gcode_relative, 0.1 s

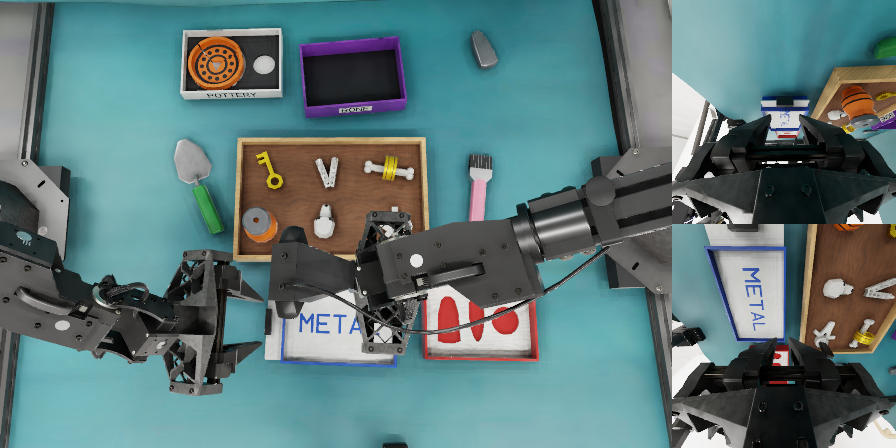R -89 -57 79, -1 1 -100, 100 -6 -1, 19. L -128 104 81, -4 -50 -87, 100 -5 -1, 47. Camera -128 -3 673, 20 0 -98, -2 -100 0

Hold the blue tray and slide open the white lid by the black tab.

T1 G91 G1 X0.0 Y0.0 Z0.0 A0.0 B0.0 C0.0 S18.0
T2 G91 G1 X0.2 Y-0.5 Z-0.6 A0.0 B0.0 C0.0 S48.3
